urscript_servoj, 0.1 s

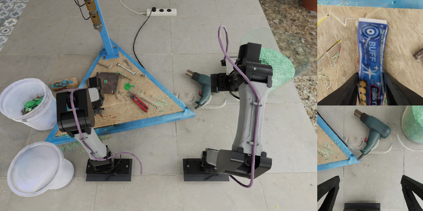R joints -12 74 90 -79 -5 -12, 273 -271 299, 46 0 -89, 2 -100 1, 90. L joints 11 104 50 -23 -28 -62, 307 370 15, 12 50 -86, 97 -23 0, 37. Camera -138 -8 904, 46 0 -89, 0 -100 0
servoj([-0.2064, 1.2870, 1.5673, -1.3789, -0.0950, -0.2062]) # right
rq_move(0) # right
servoj([0.1958, 1.8107, 0.8767, -0.4012, -0.4823, -1.0832]) # left
rq_move(149) # left

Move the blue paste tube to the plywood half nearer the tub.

servoj([0.1792, 1.7613, 0.9231, -0.5296, -0.4651, -1.0958]) # left
rq_move(163) # left
